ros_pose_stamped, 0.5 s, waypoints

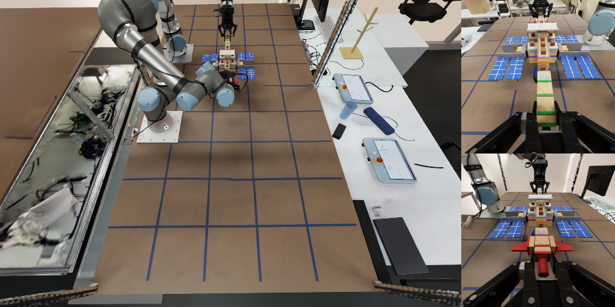R 413 -249 219, 1 86 -51, 100 0 1, 31. L 414 203 210, 0 -71 -71, -100 0 -1, 32. Camera 434 -1131 991, -1 49 -87, 100 -1 -1
right_pose: {position: {x: 0.4125, y: -0.2486, z: 0.2189}, orientation: {x: -0.612, y: -0.618, z: -0.353, w: 0.345}}
right_gripper: {position: 0.0311}
left_pose: {position: {x: 0.4137, y: 0.2034, z: 0.2096}, orientation: {x: 0.651, y: -0.655, z: 0.272, w: 0.270}}
left_gripper: {position: 0.0317}

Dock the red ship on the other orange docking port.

right_pose: {position: {x: 0.4126, y: -0.2437, z: 0.2179}, orientation: {x: -0.614, y: -0.615, z: -0.354, w: 0.346}}
right_gripper: {position: 0.0003}
left_pose: {position: {x: 0.4135, y: 0.1991, z: 0.2100}, orientation: {x: 0.652, y: -0.654, z: 0.272, w: 0.270}}
left_gripper: {position: 0.0000}
